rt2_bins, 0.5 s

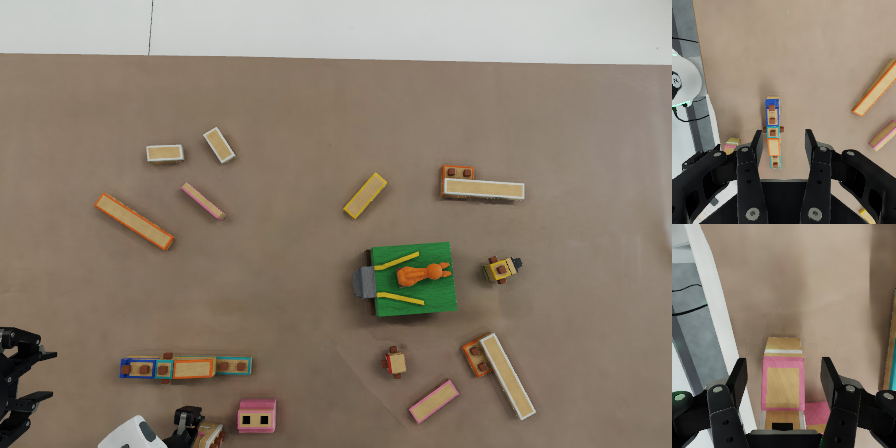R 190 232 43, 0 -2 -100, 99 -13 0, 63. L 338 371 265, 0 0 -100, 100 -3 0, 47. Camera 452 1 864, 15 -2 -99, 0 -100 2

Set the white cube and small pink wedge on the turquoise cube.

0 128 128 128 128 128 128 74 128 128 128 128 128 128 116
